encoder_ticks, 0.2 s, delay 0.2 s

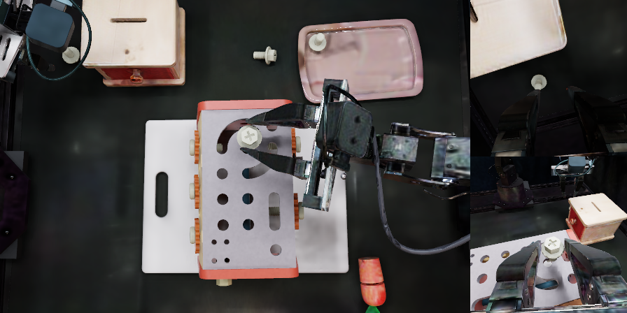R joints -10 -9 44 3 -17 -5, 83 -12 218, 18 93 -32, 98 -19 2, 30. L joints 64 -9 38 -12 58 84, 243 308 91, -3 -21 -98, -97 24 -2, 34. Camera 1 4 698, 12 1 -99, 0 -100 -1
1938,1942,2548,2080,1858,1996,30,2774,1941,2483,1916,2703,3009,34

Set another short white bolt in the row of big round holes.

1950,1955,2557,2084,1825,1998,0,2813,2000,2453,1907,2700,3061,34
